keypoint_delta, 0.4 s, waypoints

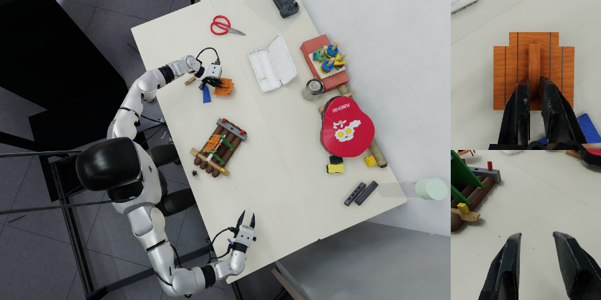R 83 920 -63, 28 37 88, 95 0 -31, 29. L -21 990 468, 71 68 -19, -26 0 -97, 9. Camera 1040, 0 98 19, 100 0 0

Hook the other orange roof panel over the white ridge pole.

R525502557432429513439464536 L517461462487456428490467406
